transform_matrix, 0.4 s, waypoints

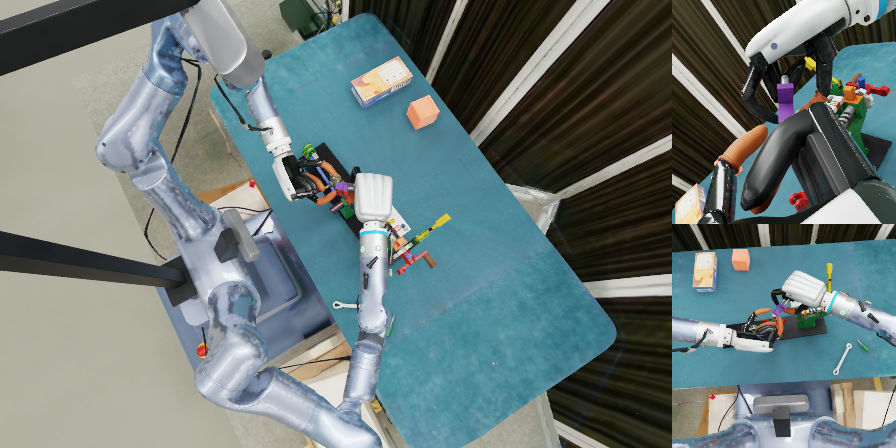R 366 -5 300, -39 71 -58, 55 69 48, 14, tips -34 96 110, -57 110 137, -43 77 79, -57 76 66, -73 78 56. L 330 14 318, 85 -45 -27, -53 -71 -47, 29, tips 14 93 121, 35 124 141, 30 83 80, 44 81 69, 59 84 56. Camera 197 -224 1051, 12 20 -97, 87 -50 0
right matrix: -0.740 0.547 -0.391 0.366 0.131 0.688 0.714 -0.005 0.659 0.477 -0.581 0.300; gripper: 0.014; thumb: -0.034 0.096 0.110; index: -0.057 0.110 0.137; middle: -0.043 0.077 0.079; ring: -0.057 0.076 0.066; little: -0.073 0.078 0.056
left matrix: -0.020 -0.528 0.849 0.330 -0.542 -0.708 -0.453 0.014 0.840 -0.469 -0.272 0.318; gripper: 0.029; thumb: 0.014 0.093 0.121; index: 0.035 0.124 0.141; middle: 0.030 0.083 0.080; ring: 0.044 0.081 0.069; little: 0.059 0.084 0.056

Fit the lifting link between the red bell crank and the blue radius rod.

right gripper: 0.000
left matrix: -0.020 -0.530 0.848 0.340 -0.543 -0.706 -0.454 0.008 0.839 -0.470 -0.274 0.315; gripper: 0.027
